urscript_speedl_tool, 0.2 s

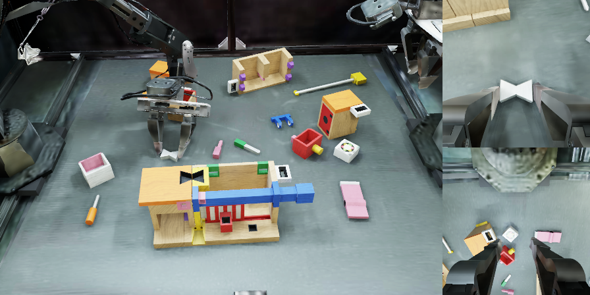R 323 377 557, 0 100 0, -1 0 -100, 36. L -126 573 583, -14 71 -69, -98 0 19, 35. Camera 586, -2 70 72, 100 3 0

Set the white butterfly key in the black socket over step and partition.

speedl(in_tool([0.000, 0.000, 0.000, 0.00, 0.00, 0.00]), a=5) # right
rq_move(103) # right
speedl(in_tool([0.004, -0.004, -0.006, 0.02, 0.02, 0.02]), a=5) # left
rq_move(255) # left
